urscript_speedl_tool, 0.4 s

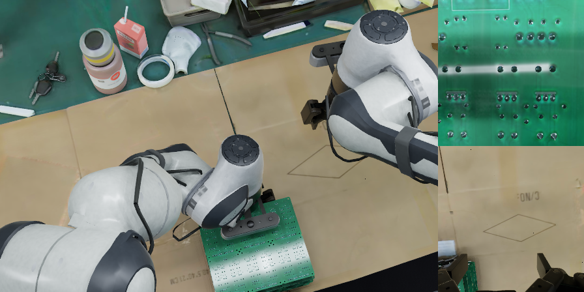R 240 1037 453, 1 100 0, 98 -1 20, 88. L 56 1259 302, 4 99 -12, -97 0 -26, 88. Camera 1266, 0 93 36, 100 0 0

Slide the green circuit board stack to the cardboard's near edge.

speedl(in_tool([0.002, 0.001, 0.001, 0.00, 0.00, 0.00]), a=5) # right
rq_move(0) # right
speedl(in_tool([0.002, 0.000, 0.000, 0.00, 0.00, -0.01]), a=5) # left
rq_move(0) # left
